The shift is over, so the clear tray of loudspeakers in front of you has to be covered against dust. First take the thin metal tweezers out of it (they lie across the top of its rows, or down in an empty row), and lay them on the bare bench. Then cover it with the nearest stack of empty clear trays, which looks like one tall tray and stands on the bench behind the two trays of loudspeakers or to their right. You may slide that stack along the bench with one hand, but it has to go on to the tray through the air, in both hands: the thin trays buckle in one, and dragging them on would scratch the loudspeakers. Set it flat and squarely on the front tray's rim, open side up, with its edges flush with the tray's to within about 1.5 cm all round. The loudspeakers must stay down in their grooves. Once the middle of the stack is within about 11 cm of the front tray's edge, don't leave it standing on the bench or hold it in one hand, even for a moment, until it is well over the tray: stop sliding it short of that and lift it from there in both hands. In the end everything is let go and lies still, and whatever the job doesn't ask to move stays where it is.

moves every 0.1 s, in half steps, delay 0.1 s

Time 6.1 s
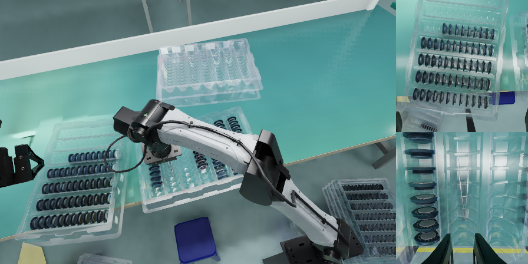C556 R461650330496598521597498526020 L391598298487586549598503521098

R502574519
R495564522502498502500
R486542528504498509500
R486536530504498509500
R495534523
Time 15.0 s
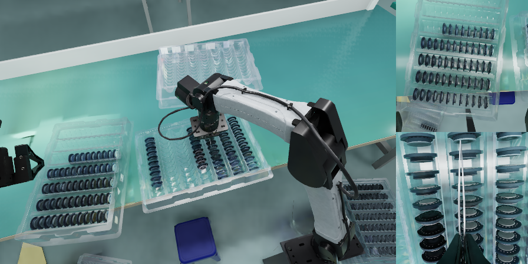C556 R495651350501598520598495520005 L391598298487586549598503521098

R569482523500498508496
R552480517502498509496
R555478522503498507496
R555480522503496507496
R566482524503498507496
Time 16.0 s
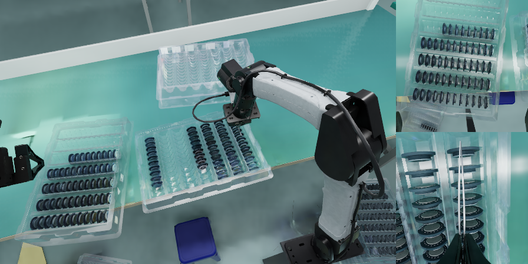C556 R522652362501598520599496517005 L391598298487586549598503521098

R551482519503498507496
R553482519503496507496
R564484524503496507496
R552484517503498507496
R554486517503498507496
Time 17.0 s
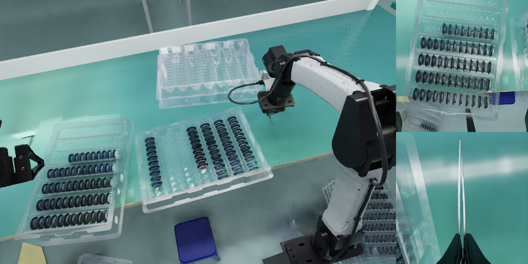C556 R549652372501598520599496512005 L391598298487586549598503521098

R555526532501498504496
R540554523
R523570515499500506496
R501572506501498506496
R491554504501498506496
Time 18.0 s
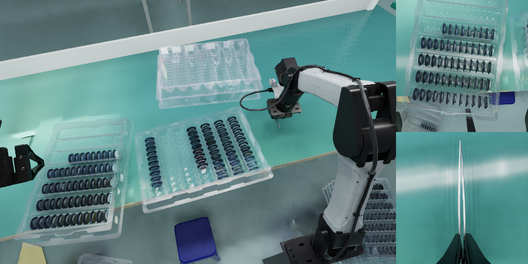C556 R560667377502598521599496510005 L391598298487586549598503521098

R490524500
R490522498
R489528496
R489532494497498505496
R489528494497498505496
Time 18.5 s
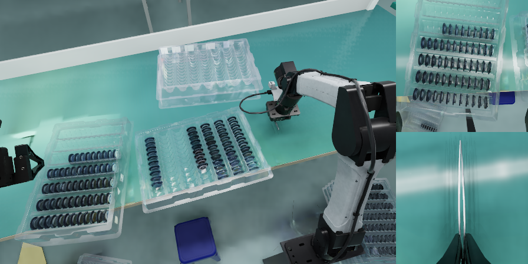C556 R560669377502597522599496510005 L391598298487586549598503521098

R489522494497498505496
R489514494497498505496
R489512494497498505496
R491512494497500505496
R491512494497500505496
R491510492
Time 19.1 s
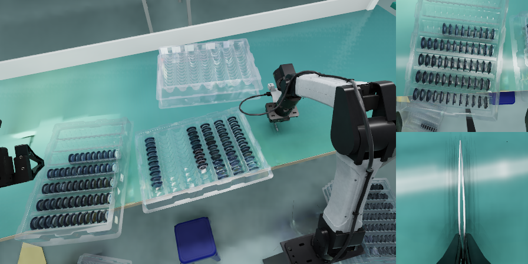C556 R560672377501598522599496510005 L391598298487586549598503521098

R493506494
R495504497
hold
hold
hold
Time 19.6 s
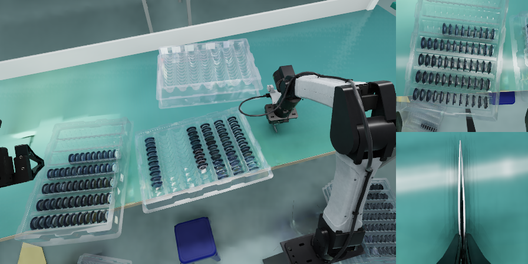C556 R559673377500598521599498510005 L391598298487586549598503521098

hold
R500500500500500500540
R500500500500500500540
R500500500500500500533
R500500500500500500507
hold
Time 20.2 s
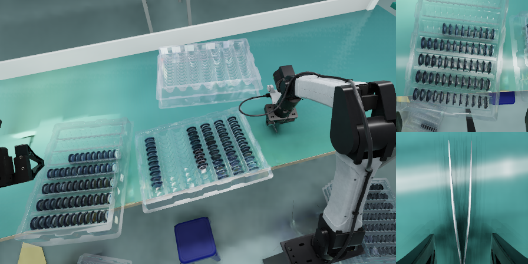C556 R559673377499598521599498510048 L391598298487586549598503521098

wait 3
R500486500502500500500
R500474502504500501500
R499450504510500500500
R498426508518500502500
R497388514524502501500
R496356520530502502500
R493340533536502502500
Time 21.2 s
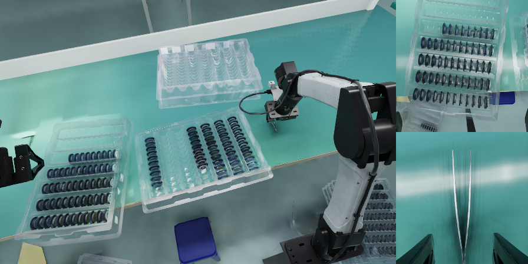C556 R559666377499597526599498510050 L391598298487586549598503521098

R492332545542502503500
R487348571548502504500
R485364591550504504500
R483398603547504502500
R481422608545504501500
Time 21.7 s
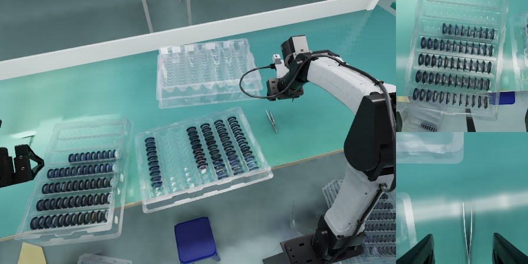C556 R556642388496588548600500510050 L391598298487586549598503521098

R483452609539504500500
R486472607535506501500
R487470610536506502500
R484462613540506502500
R484458615542506503500
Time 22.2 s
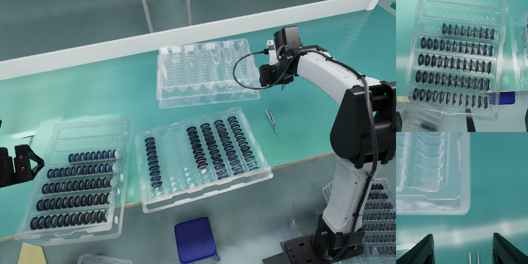C556 R551640405495579562600499509050 L391598298487586549598503521098

R482460615544506503500
R485464609542504503500
R491462584535504501500
R494460576533504501500
R496456569531504500500
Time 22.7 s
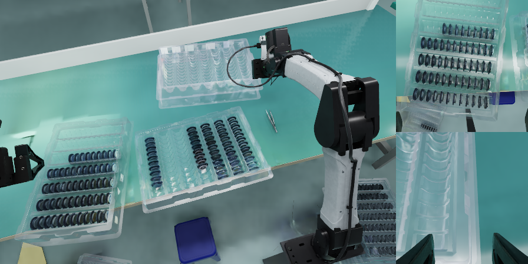C556 R548643421495569573600500508050 L391598298487586549598503521098

R494456566531504500500
R494462558526504501500
R496464550524504501500
R499462545522504501500
R499460543522504501500
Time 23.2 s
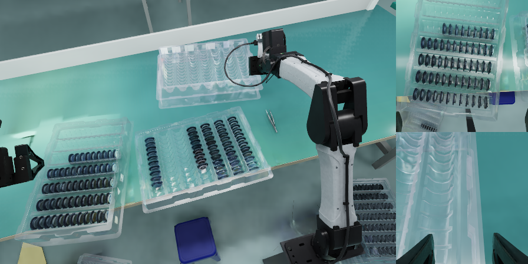C556 R546643428494563578600500508050 L391598298487586549598503521098

R500460541520504500500
R500460541520504500500
R500462537520504500500
R502462531518504500500
R503462525516504499500
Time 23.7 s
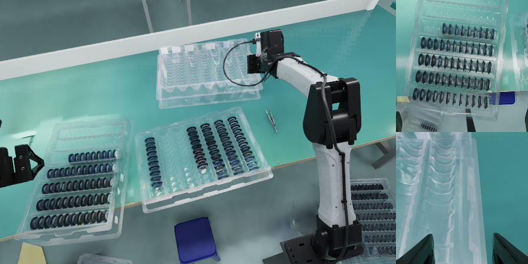C556 R545644432494559580600500507050 L391598298487586549598503521098

R503460523515504499500
R504458521514504501500
R502460521514504501500
R504464519514504501500
R503470515512504501500
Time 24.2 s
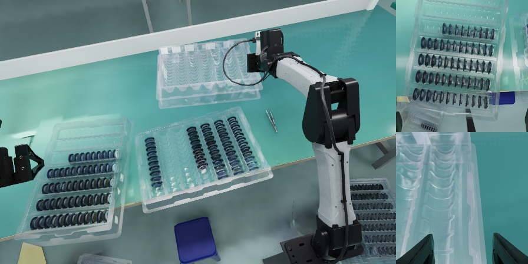C556 R545642434495557582600500507050 L391598298487586549598503521098

R502478511508502500500
R501488506
R499492504
hold
R500506498
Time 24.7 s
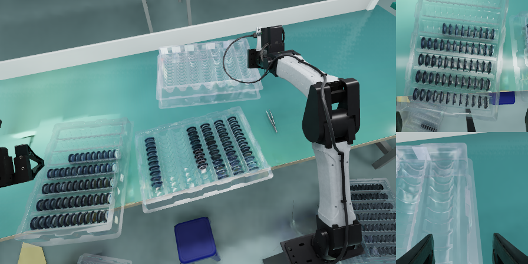C556 R545638436496553585600499505050 L391598298487586549598503521098

R500506498
R500506498
R500504498
R500506498
R500504498
R500504498
R500504498
R500504498
R499526506
R499544514
R498554520
R499538516
R498516518
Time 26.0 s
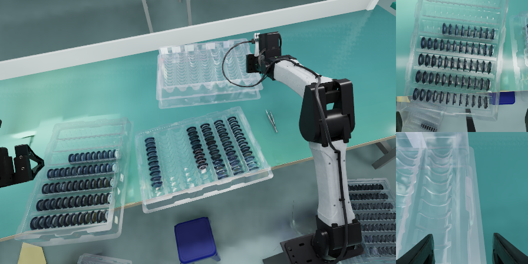C556 R545647437496556583600499505050 L391598298487586549598503521098

R500492520510500502500
R499486524512500502500
R500492520510500502500
R500498518506500501500
R501500516
